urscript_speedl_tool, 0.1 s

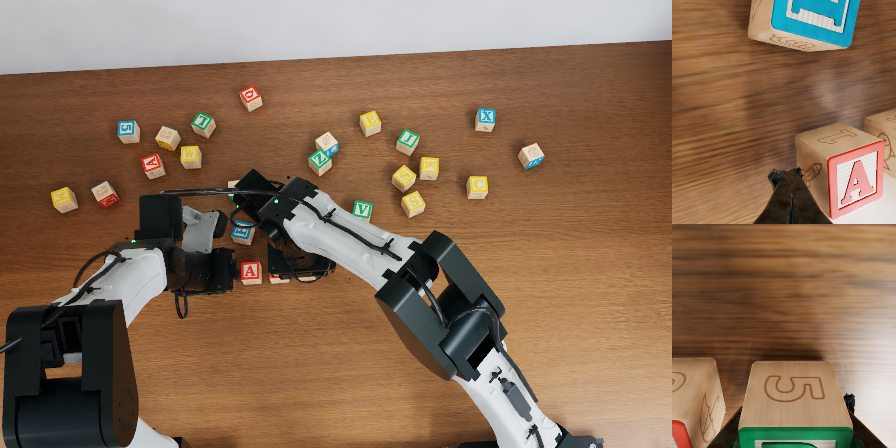R -63 898 277, 1 100 -1, 100 -1 7, 29. L -183 902 267, 41 89 20, 91 -41 -2, 0. Camera 924, -1 93 37, 100 1 0

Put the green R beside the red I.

speedl(in_tool([0.000, 0.000, 0.000, 0.00, 0.00, 0.00]), a=5) # right
rq_move(202) # right
speedl(in_tool([0.000, 0.000, 0.000, 0.00, 0.00, 0.00]), a=5) # left
rq_move(255) # left
